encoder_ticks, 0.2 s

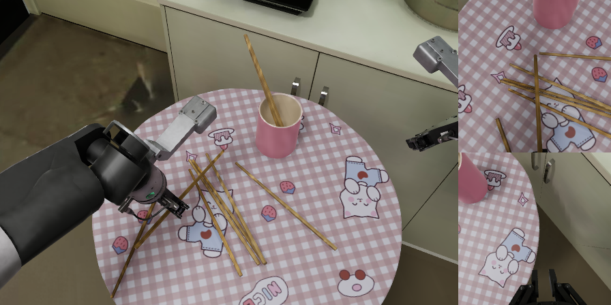R joints 52 72 -57 -96 88 61 -11, 489 -356 132, 41 11 -90, 26 -97 0, 14. L joints -87 32 107 -84 -90 55 1, 492 86 69, 17 -21 -96, -78 -63 0, 5. Camera 122 73 823, 51 -12 -85, -23 -97 0
2643,2871,1395,960,3052,2743,1920,14,1062,2417,3268,1095,1022,2670,2056,5

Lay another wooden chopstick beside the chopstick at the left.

2643,2871,1395,960,3052,2743,1920,15,1090,2475,3237,1030,922,2681,2196,0
